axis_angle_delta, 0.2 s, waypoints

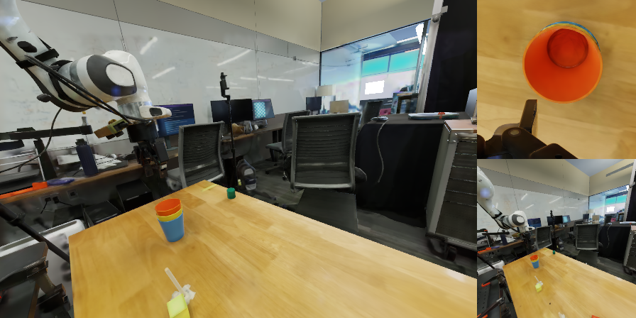R 484 188 206, 2 -11 -99, -22 97 -12, 87. Camera 361 -370 381, 61 74 -28, 75 -65 -10

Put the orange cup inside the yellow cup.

done
